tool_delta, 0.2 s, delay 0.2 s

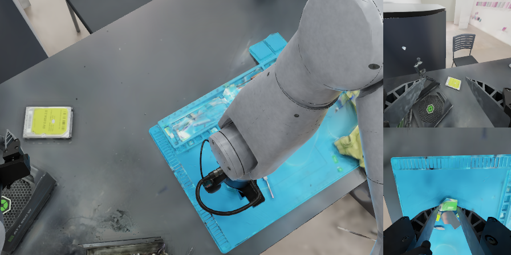R 87 938 195, 1 100 0, -50 1 87, 34. L -311 685 193, -28 58 77, 93 -2 36, 83. Camera 958, 0 95 31, 100 0 0

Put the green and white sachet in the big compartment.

R500501486500500500493 L500500500500500500499
